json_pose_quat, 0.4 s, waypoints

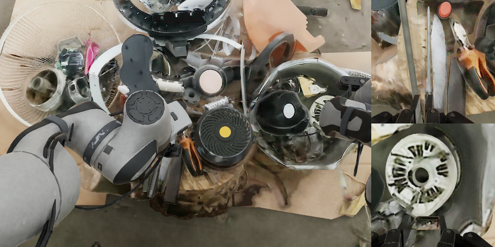R 579 -454 -96, -2 -1 -100, -1 -100 1, 40. L 396 82 82, -3 1 -100, -10 -99 0, 13. Camera 196 -17 1104, 27 3 -96, 11 -99 0
{"right": {"position": [0.579, -0.454, -0.096], "rotation": [0.003, 1.000, -0.005, -0.008], "gripper": 0.040}, "left": {"position": [0.396, 0.082, 0.082], "rotation": [0.002, -0.999, 0.051, 0.017], "gripper": 0.013}}

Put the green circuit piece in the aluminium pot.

{"right": {"position": [0.586, -0.452, -0.095], "rotation": [0.000, 1.000, 0.000, -0.001], "gripper": 0.000}, "left": {"position": [0.399, 0.076, 0.082], "rotation": [-0.001, -0.999, 0.048, 0.016]}}
